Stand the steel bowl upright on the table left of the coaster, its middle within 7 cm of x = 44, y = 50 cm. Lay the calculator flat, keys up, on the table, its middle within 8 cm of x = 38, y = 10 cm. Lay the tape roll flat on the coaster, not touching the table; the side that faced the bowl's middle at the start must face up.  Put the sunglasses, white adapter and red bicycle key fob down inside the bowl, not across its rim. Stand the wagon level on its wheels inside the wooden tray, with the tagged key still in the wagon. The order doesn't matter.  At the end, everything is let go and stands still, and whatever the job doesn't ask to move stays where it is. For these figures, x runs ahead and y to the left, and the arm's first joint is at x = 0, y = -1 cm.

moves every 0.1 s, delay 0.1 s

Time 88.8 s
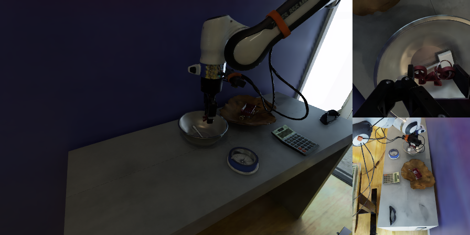C533 R531596393502600498499498400058e628474360

R493536505
R492529505503500502490
R490524506503500502490
R489522507504500502490
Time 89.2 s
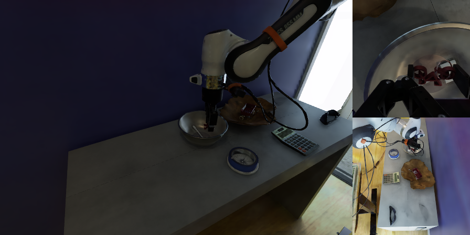C533 R532606392502600497498497400058e627478361

R489523507504500502490
R488519508504500502490
R488515508503500502490
R488511509503500502490
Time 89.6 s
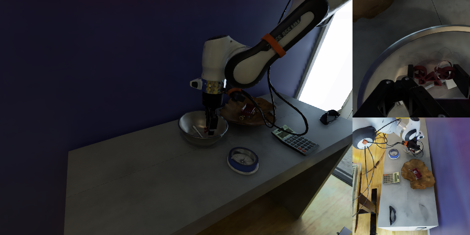C533 R533609391502600497499497400058e626479361

R487508509504500502490
R487508509504500502490
R488508509504500502490
R489508507503501501490
